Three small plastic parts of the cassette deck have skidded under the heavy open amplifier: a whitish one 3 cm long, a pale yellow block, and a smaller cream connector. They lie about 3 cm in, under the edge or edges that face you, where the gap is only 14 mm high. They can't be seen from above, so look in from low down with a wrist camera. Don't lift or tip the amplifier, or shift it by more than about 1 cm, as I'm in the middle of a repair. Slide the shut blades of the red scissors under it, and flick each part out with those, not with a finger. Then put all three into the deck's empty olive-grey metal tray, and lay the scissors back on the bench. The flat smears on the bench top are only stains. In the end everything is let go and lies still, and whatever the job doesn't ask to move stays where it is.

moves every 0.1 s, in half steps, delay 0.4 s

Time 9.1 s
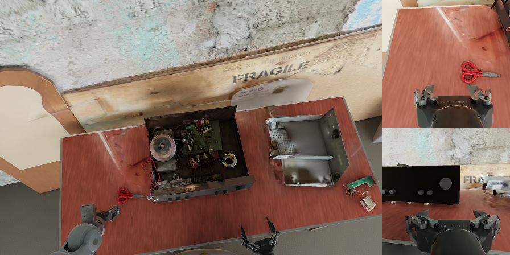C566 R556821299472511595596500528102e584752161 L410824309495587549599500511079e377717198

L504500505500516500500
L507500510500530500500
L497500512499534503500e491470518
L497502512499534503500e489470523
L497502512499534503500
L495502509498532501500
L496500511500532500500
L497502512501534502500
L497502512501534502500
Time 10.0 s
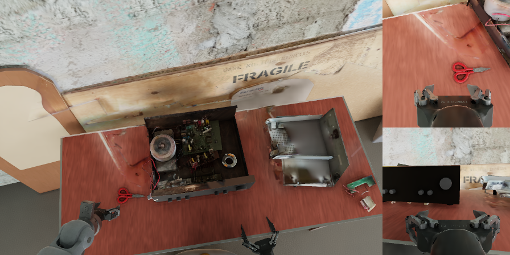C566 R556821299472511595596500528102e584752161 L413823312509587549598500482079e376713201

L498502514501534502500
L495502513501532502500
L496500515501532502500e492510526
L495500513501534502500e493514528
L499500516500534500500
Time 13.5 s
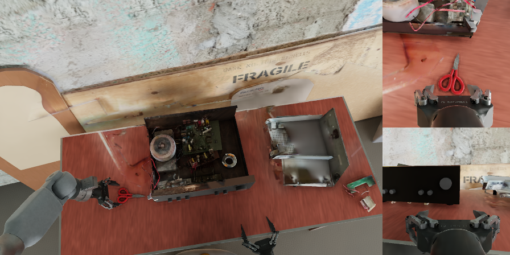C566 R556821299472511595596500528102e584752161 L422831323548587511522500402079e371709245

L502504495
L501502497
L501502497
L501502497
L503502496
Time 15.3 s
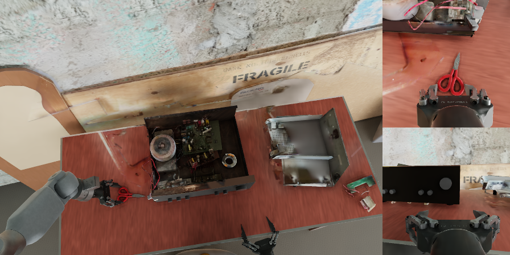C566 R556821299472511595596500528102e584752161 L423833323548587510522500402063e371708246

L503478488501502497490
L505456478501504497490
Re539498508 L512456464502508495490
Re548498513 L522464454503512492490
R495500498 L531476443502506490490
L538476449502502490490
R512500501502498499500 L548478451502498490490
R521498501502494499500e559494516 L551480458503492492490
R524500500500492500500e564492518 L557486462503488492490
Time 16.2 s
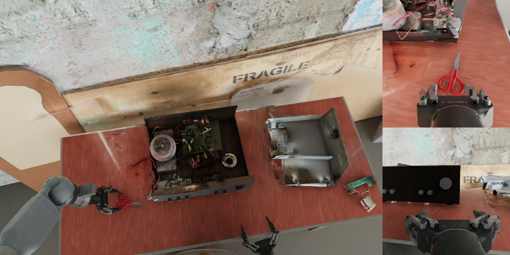C566 R556821299471511595596500529102e590751162 L425826314552585508516499401063e370709235

R522500500500492500500 L563490466503484492490
R522502500499492498500 L569494467501482493490
R522502500499492498500 L571496468501480493490
R522500500500492500500e524496509 L573496477502476495490
R524502500500492500500e517498508 L573500477500474496490
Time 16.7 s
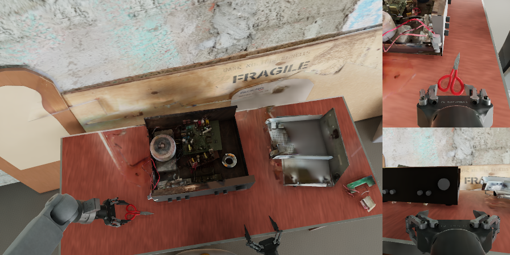C566 R559821299468510594595500532102e596751164 L436823303557581513523500403063e371712220

R528500502501494497500 L577500481499474498490
R525502501499494498500 L576502484500474500490
R525500501499494498500 L578500487498474501490e495508527
R522502500499492498500e514498507 L578500492498472501490e488502563
R524502500499492498500e506502504 L578502496497472504490
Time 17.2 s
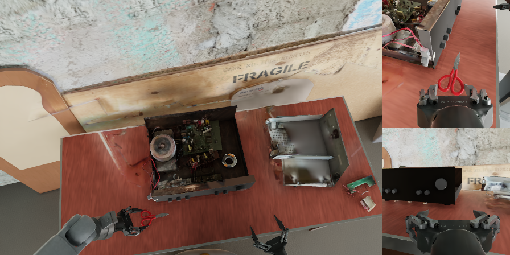C566 R564820299461510592592500539102e602750166 L452823298555579527545500411063e372713213

R529502504500496500500 L576506493494472505490
R526502503500494500500 L573506496493474508490
R523502502499492498500 L571512491491474509490
R517502503e491508500 L554504492495486503490
R514502502499496498500e475514494 L544502499494488501490e556516600
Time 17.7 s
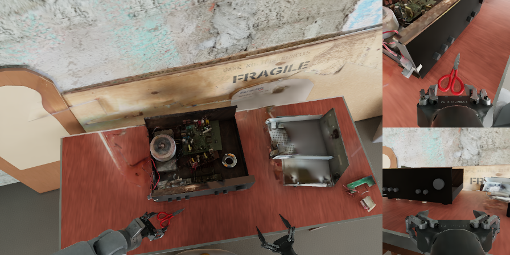C566 R570820299456510589589500545102e605749167 L469825298543581541569500428064e371711232

R518502505 L537504509493482503490e572514610
R519502507500498500500 L545500510494486505490
R510502502 L527502505497490504490
R511502504e484514499 L524500509498492501490e550496554
R508502503499498498500e471518496 L519504507495492503490e557486559
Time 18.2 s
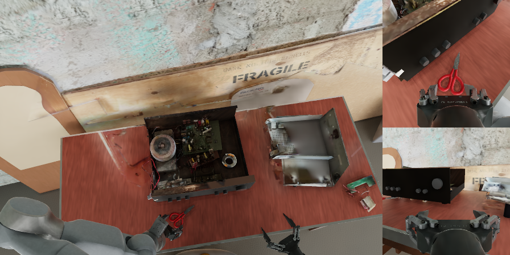C566 R574820299451510587587500549102e605751168 L481828297529586542583499444064e384710279

R512502506 L519498513497494504490
R509502505499498498500 L515500513499494503490
R506502504 L517500508498494501490e542486533
R507502506e480516500 L514500507496494502490e547478538
R506502504e469522499 L511498510498496501490
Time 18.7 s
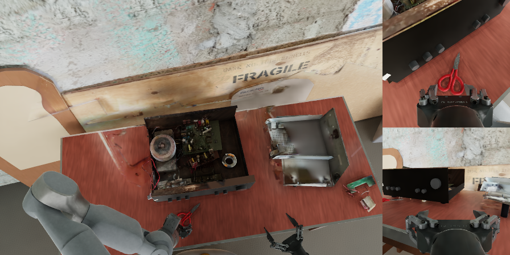C566 R576820299449510586586500551102e602753168 L487829298522589540588500452064e399711297

R510500506500500500500 L511500510498496501490
R507502506 L511500508e535484523
R504502505e495508503 L509498505e529484519
R502502504e492508502 L501496506
R503502505
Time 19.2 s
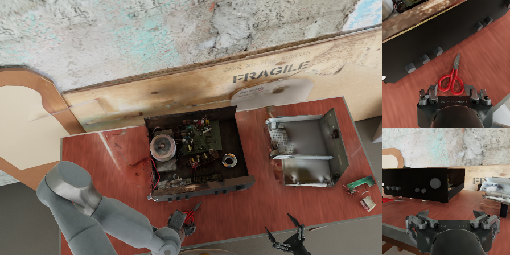C566 R577820299448511585585500552102e598755168 L490830299518591538590500457064e407710303

R502502504
hold
hold
hold
hold
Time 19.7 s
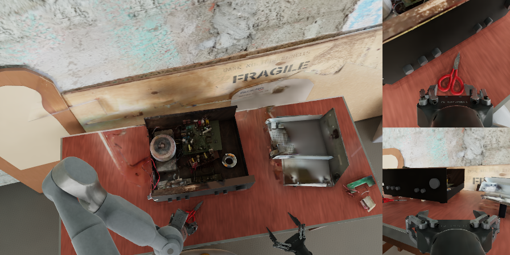C566 R578820299448511585585500552102e597756168 L491830299518591538590500457064e411708306

hold
L510508506500498500490
L516518515
L524516522500490500490
L526510527500484500490e557502531
L533504528502480499490e567498535
L532500536503478501490
L533500533502476499490
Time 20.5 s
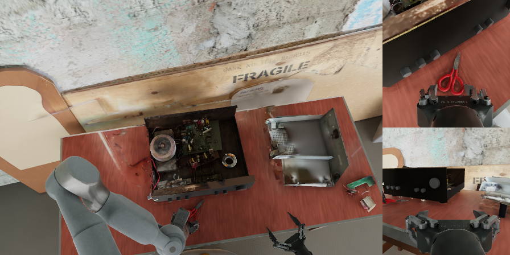C566 R578820299448511585585500553102e597756168 L493831301517591538591500459064e414709307

L535500532501476497490e549508519
L533502528500476500490e553504519
L534498535502478499490
L535500532502476499490
L532502531500474500490
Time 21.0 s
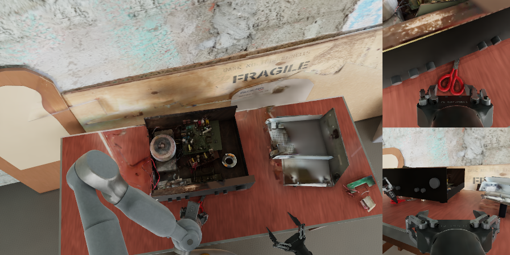C566 R578820299448511585585500553102e597756168 L500832308509591541597500477064e425712313

L536500516499494498490e538498511
L536500505497514499490e530482508
L532500498498522501490
L531500501498520501490
L532502498498524501490
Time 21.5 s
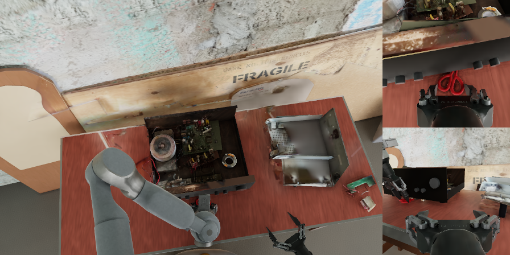C566 R578820299448511585585500553102e597756168 L508832315502591542600500496064e436715316

L533500500500526500490
L532500498500528500490
L530500499498530501490
L529500500499532503490
L528500498501532502490
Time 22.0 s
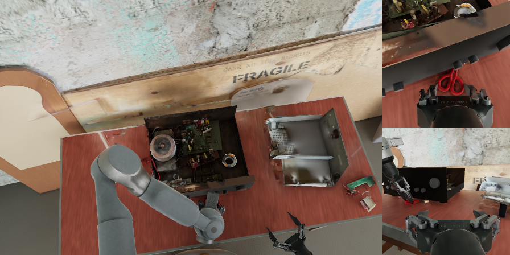C566 R578820299448511585585500553102e597756168 L516832314510592539597500477064e440711317

L531500492500522500490
L534500488500510500490
L541500485
L542502482
L539502484e525532501
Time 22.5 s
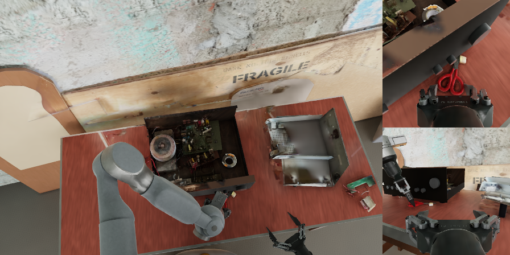C566 R578820299448511585585500553102e597756168 L524832313519592534587500451064e444707318

L535500486e519530502
L527500487
L503484488
L481470489
L485476492
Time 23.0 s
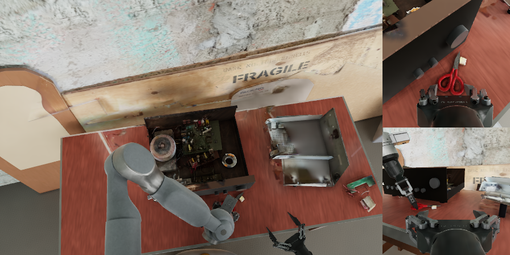C566 R578820299448511585585500553102e597756168 L533832310520592534586500449064e450710319

L497490495
L501498497
hold
hold
hold
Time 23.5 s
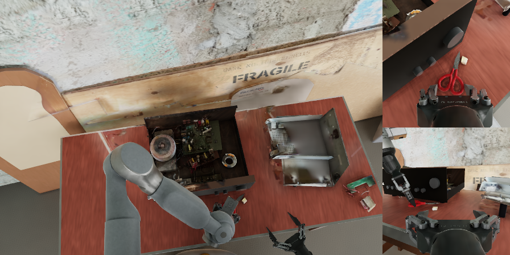C566 R578820299448511585585500553102e597756168 L532828307520592533586500448064e449709319

L474496492504514498490
L448492483507526497490
L427496472505530497490
L430496469505530496490e423472481
L428496474506524495490e421476478
L429498472506518495490
L430496473505512496490
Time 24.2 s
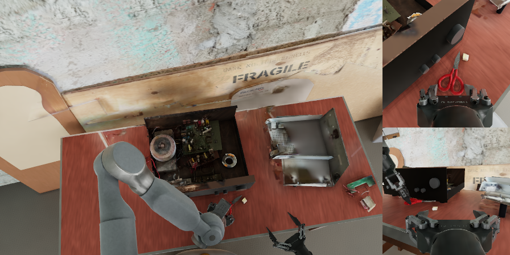C566 R578820299448511585585500553102e597756168 L526827306526590534579500439064e442705317

L427498477503508496490
L429500481503500496490
L428504483501492497490
L428506483498484501490
L428508488495478504490
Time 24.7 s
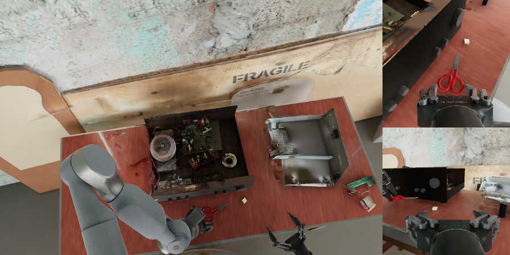C566 R578820299448511585585500553102e597756168 L510825302537586535567501426064e424698312

L432508488494476505490e446508466
L430510489492472506490e445508464
L431514484486472509490
L431516486485472510490
L445516497487476506490
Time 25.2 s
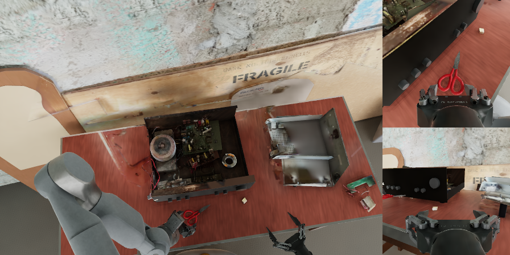C566 R578820299448511585585500553102e597756168 L492826299533586539576500435064e411697305

L456518501487480506490
L483520515494486505490
L512518525501490502490e510526513
L528512527500484500490e522538523
L532506529500474500490
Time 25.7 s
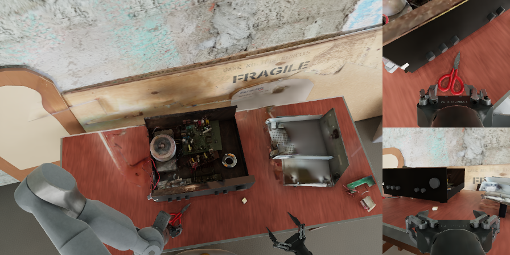C566 R578820299448511585585500553102e597756168 L476829296518592535589499455064e401697298

L539502535502472499490
L537504531499472498490
L538502533500472500490
L537502536502470499490e560516538
L540502534502472499490e562510537
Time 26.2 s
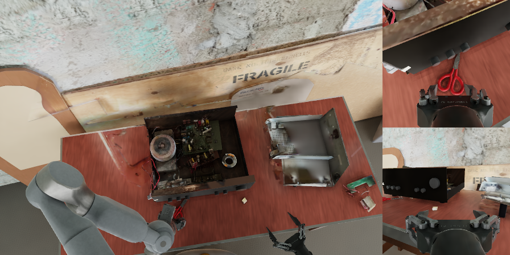C566 R578820299448511585585500553102e597756168 L479832303510593536596501472064e405703301

L537500536502472499490
L536502520500494500490
L533502504498516501490
L534502497498522501490e534476515
L536500501498520501490e542472518
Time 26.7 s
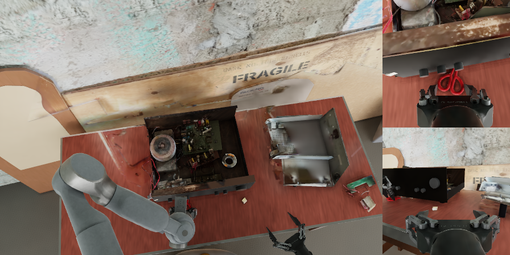C566 R578820299448511585585500553102e597756168 L488832310500593537600500499064e417709309

L533502500498520501490
L533502500498520501490
L534502497498522501490e536480512
L536502496500522500490e539478512
L531502496501528502490
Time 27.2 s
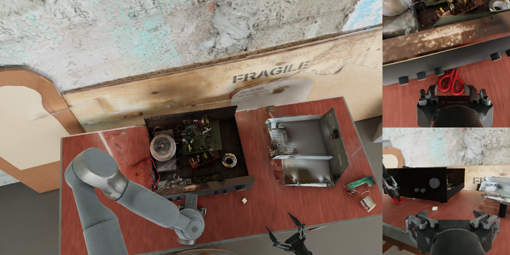C566 R578820299448511585585500553102e597756168 L497832311505593535599500488064e425707313

L533502495498534501490
L530502499498536501490
L525502501501536502490
L524502504501536502490
L527502505500538500490e502492499
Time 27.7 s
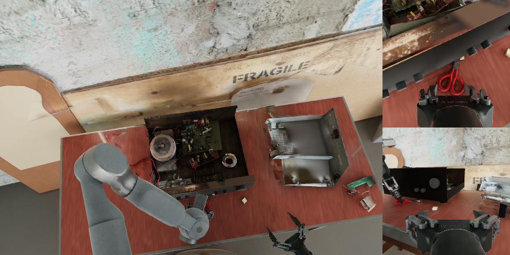C566 R578820299448511585585500553102e597756168 L506832309512594532594500466064e432703315

L529502500503530501490e501506502
L530502493500520500490
L533504476498512501490
L527502478
L522502476e509528505
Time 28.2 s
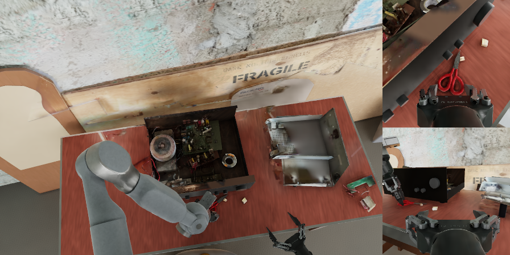C566 R578820299448511585585500553102e597756168 L514832310521594527578500437064e436698316

L499486483e478510495
L479470488
L482476495
L496492495
L500502496
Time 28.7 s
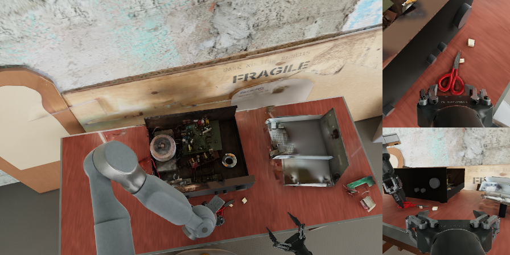C566 R578820299448511585585500553102e597756168 L519831306523594525573501432064e438701317

hold
hold
L475502485507504492490
L452502469514508487490
L429506452510508489490
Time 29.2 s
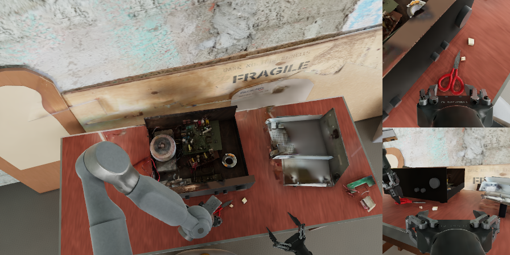C566 R578820299448511585585500553102e597756168 L517828305523594525573500432064e433699315

L433502456509510487490
L428500465508508489490
L427500472507506492490
L426500480504504494490
L424500485503502496490
L426498493
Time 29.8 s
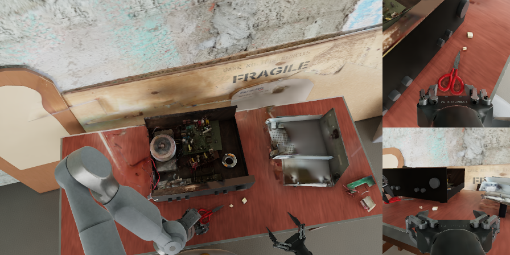C566 R578820299448511585585500553102e597756168 L505827300536587534568500427064e421699310

L428500492500498500490e439472447
L428500497498494501490e441474446
L425502496495490504490
L427500499494486507490
L428502498493482508490
